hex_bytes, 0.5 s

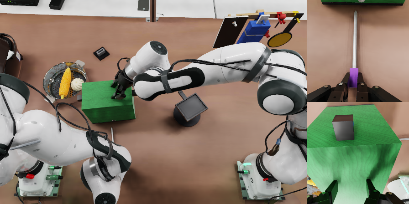R -181 891 462, -57 82 -6, 10 -1 -99, 56. L -184 1084 176, -9 85 52, 99 0 17, 16. Camera 1105, 1 91 42, 100 -1 0

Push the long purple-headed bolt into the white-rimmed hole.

8008008008008008005EE83B807799875804862FFF
